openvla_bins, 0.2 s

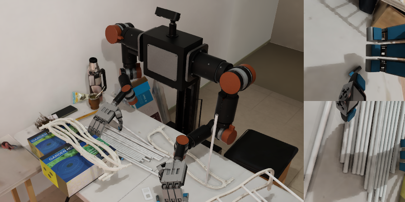R -258 192 2101, 11 68 72, 92 -35 19, 141, tips -102 -34 149, -164 -200 127, -134 -218 125, -104 -236 124. L 103 466 1589, 35 81 48, 22 43 -88, 12, tips -99 73 131, -85 93 120, -60 108 118, -33 120 109. Camera 1380, 0 -83 -56

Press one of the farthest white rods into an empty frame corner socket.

142 134 119 127 127 125 255 128 128 128 128 128 128 128 128 128 128 128 128 128 128 128 128 128 128 24 128 128 128 128 128 128 128 128 128 128 128 128
